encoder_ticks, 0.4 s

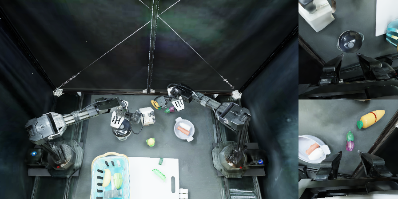R joints -45 22 1 1 68 -64, 312 -160 69, -2 -1 -100, 94 33 -2, 54. L joints 30 3 12 0 75 46, 184 163 141, -1 2 -100, -96 30 2, 40. Camera -217 43 1210, 45 -4 -89, 0 -100 4
1530,2298,2056,2055,2821,1315,54,2386,2085,2181,2050,2901,2572,40

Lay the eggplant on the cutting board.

1533,2298,2051,2054,2823,1315,54,2386,2079,2172,2050,2902,2572,41
